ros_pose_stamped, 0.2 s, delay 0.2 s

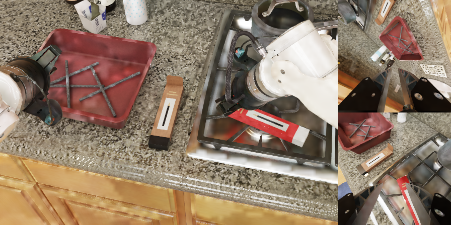R 557 -71 122, 42 33 -85, 64 -77 2, 57. L 502 284 289, 79 8 -61, -46 73 -50, 17. Camera -13 -19 839, 60 9 -79, 6 -100 -7
right_pose: {position: {x: 0.5572, y: -0.0710, z: 0.1216}, orientation: {x: -0.904, y: -0.326, z: -0.262, w: 0.085}}
right_gripper: {position: 0.0568}
left_pose: {position: {x: 0.5015, y: 0.2835, z: 0.2888}, orientation: {x: -0.342, y: 0.829, z: -0.128, w: 0.424}}
left_gripper: {position: 0.0166}

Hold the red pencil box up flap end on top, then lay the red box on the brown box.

right_pose: {position: {x: 0.5526, y: -0.1205, z: 0.1179}, orientation: {x: -0.873, y: -0.410, z: -0.244, w: 0.104}}
right_gripper: {position: 0.0563}
left_pose: {position: {x: 0.5015, y: 0.2835, z: 0.2887}, orientation: {x: -0.342, y: 0.829, z: -0.128, w: 0.425}}
left_gripper: {position: 0.0174}
